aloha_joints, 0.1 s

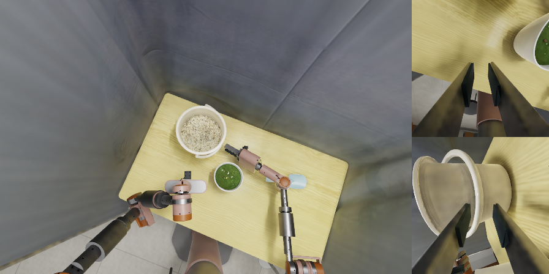R joints 135 -100 -103 -29 84 58 -2, 580 89 95, 24 94 -26, -17 -22 -96, 31. L joints -116 -95 139 -120 -26 139 -87, 362 195 183, -1 -1 -100, 34 -94 0, 19. Camera 420 141 1117, 17 6 -98, 34 -94 0
[-2.031, -1.664, 2.418, -2.094, -0.445, 2.424, -1.512, 0.24, 2.353, -1.752, -1.793, -0.513, 1.458, 1.007, -0.036, 0.39]

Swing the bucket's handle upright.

[-2.032, -1.664, 2.418, -2.094, -0.445, 2.424, -1.512, 0.23, 2.399, -1.783, -1.783, -0.417, 1.474, 0.988, -0.085, 0.39]
